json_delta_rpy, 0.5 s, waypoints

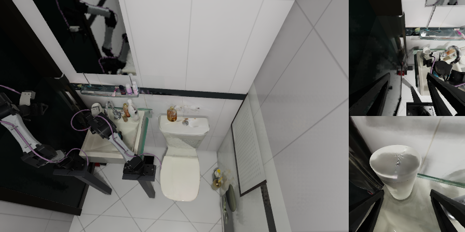R 396 139 174, 87 21 -45, 26 -96 6, 89. L 217 324 494, 74 0 -67, 0 -100 0, 72. Camera -338 -482 1302, 56 4 -83, 7 -100 0

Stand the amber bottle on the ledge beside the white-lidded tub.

{"right": {"position": {"x": -101.2, "y": -25.6, "z": 46.7}, "rotation": {"roll": 3.4, "pitch": -0.8, "yaw": -8.6}, "grip": 1.00}, "left": {"position": {"x": 0.1, "y": -0.2, "z": 0.0}, "rotation": {"roll": -0.1, "pitch": 0.0, "yaw": -0.1}}}
